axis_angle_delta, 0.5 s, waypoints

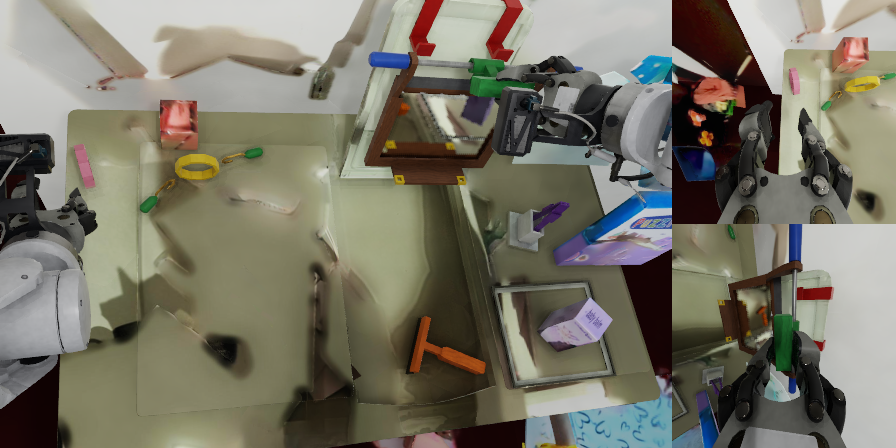R 547 -200 329, 64 42 -64, 71 1 71, 23. L 477 343 135, 76 7 -65, 9 -100 0, 34. Camera 157 193 866, 35 -26 -90, -10 -97 24

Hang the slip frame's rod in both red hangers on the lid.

right position: 2.0 0.2 0.2; rotation: 0.17 -0.98 -0.04 2.3; gripper: 0.0
left position: 0.0 0.0 0.0; gripper: 3.3
